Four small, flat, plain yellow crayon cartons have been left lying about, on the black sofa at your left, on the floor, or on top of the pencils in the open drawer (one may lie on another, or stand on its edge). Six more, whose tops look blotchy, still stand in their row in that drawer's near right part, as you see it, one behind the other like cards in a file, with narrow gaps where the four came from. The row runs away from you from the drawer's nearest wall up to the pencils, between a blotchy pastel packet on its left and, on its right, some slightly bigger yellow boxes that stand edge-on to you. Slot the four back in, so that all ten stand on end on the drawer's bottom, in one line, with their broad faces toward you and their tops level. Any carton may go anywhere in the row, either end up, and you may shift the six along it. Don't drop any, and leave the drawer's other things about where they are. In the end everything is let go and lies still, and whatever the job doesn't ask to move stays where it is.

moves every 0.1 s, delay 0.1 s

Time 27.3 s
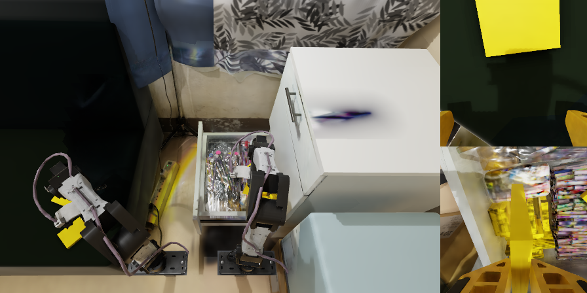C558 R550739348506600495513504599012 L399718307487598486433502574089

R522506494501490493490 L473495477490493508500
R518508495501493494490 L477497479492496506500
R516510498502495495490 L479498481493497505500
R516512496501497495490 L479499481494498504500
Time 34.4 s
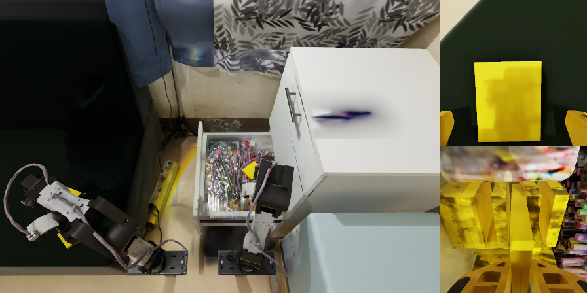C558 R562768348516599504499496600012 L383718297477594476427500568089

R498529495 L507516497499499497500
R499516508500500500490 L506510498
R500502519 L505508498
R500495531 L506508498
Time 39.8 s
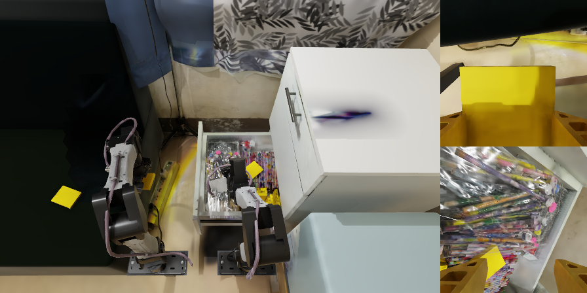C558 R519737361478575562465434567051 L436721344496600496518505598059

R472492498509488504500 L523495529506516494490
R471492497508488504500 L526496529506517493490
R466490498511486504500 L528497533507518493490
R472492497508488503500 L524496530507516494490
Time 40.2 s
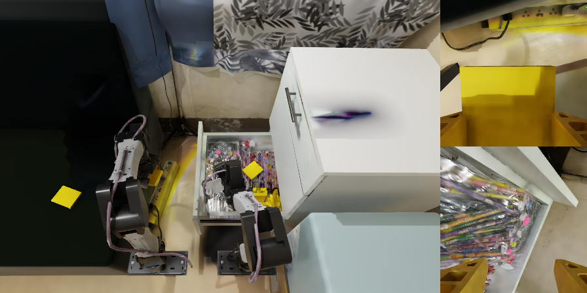C558 R509732362467563570462423551051 L444724351501600498533501594059

R471494496508488503500 L527497529506517493490
R467491498511487504500 L529497532506518493490
R471495497508489503500 L525496530506516494490
R472502496505489502500 L529498530506515494490
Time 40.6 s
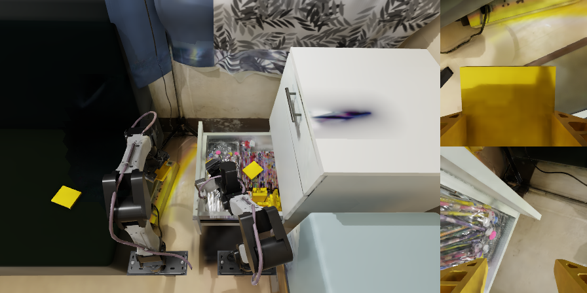C558 R500726364455550574462414534051 L451727358506600499548498588059

R470504497506489502500 L529498532506514494490
R468502498507489502500 L532499534506514494490
R470505497503491500500 L530498530505511494490
R473507498500493499500 L525496525505508495490
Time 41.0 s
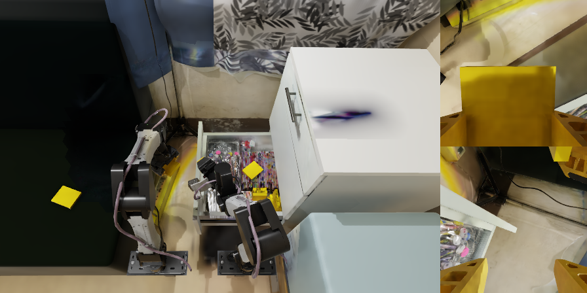C558 R492724364447541574462410522051 L459730365509600499557496582059

R476505501500495499500 L521494523505505496490
R479499506502497500500 L518493521505504496490
R482495509503499500500 L516493519505503497490
R485495510 L515492517505503497490
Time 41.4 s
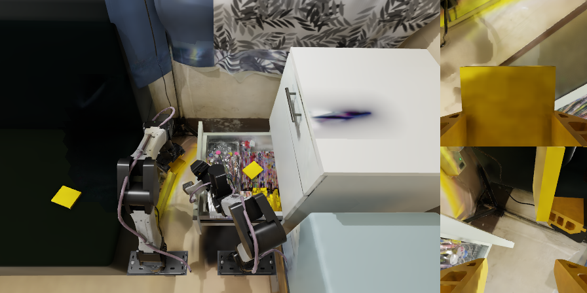C558 R486725363442541571461410520051 L463732369510600500560494580059

R487496510502501500500 L514492516504502497490
R488497510 L514491517504502497490
R488497510502501500500 L513492517504501497490
R488497510 L513492515504501497490
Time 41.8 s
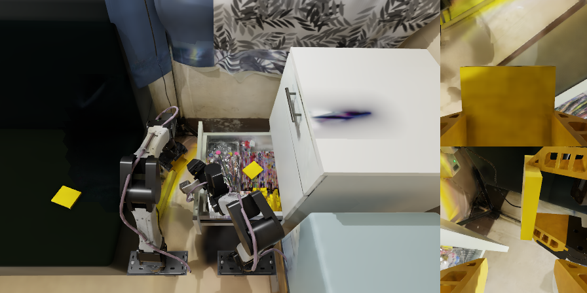C558 R483724364442540571461410518051 L465733371510600500562494578059

R490497509 L511491513504501497490
R493497508 L509490512504501497490
R495498507 L508489512504501497490
R495499507 L508490512504501497490
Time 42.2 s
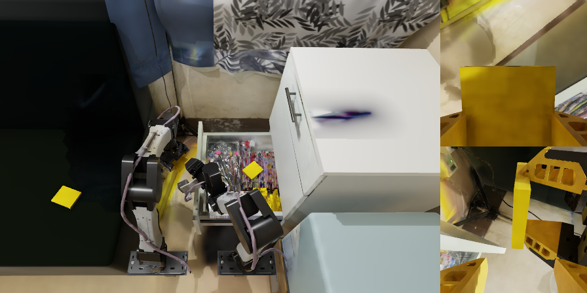C558 R482724364442539571460410517051 L466733371510600500562494578059

R495499507 L508490511504500497490
R495499506 L508490511504501497490
R496499505 L507492508503500497490
R498500503 L504495505
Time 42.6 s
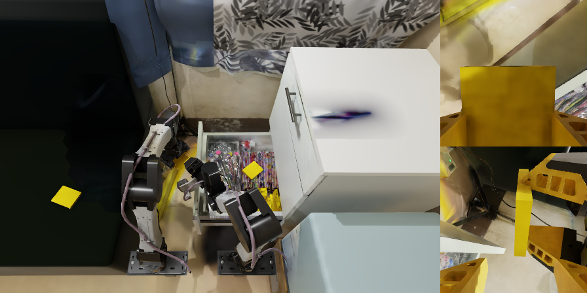C558 R481724365442539572461410517051 L467731374512599503562490578059

R499500502 L502498502
hold
hold
hold
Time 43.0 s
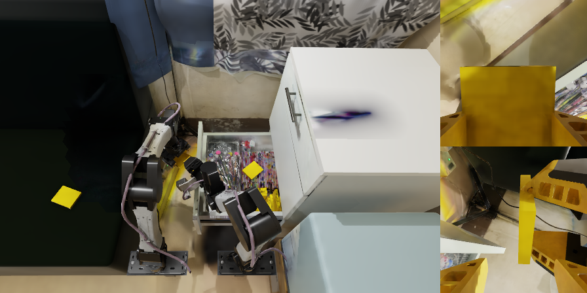C558 R480724366443539572461410518051 L468731374513599504562489578059

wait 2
R495501504500498501500
R490502508500497502500
R485506512500497502500
R482509512500497501500
R487507506
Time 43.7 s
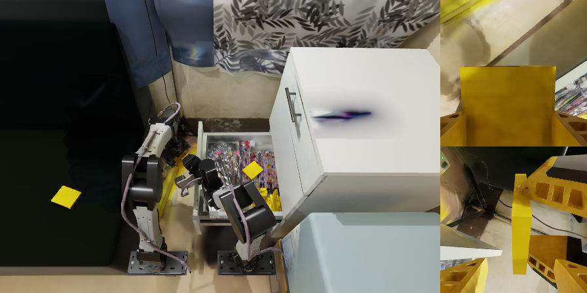C558 R477725370442537572462409516051 L468731374513599504562489578059

R493504501
hold
hold
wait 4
R499500499499499501460
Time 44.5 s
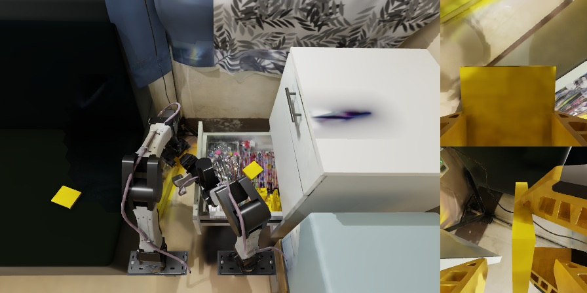C558 R475726371441537572461409516051 L468731374513599504562489578059

R499500499499499501460
R500500499499499500470
R500500500500500500487
R500500500500500500488
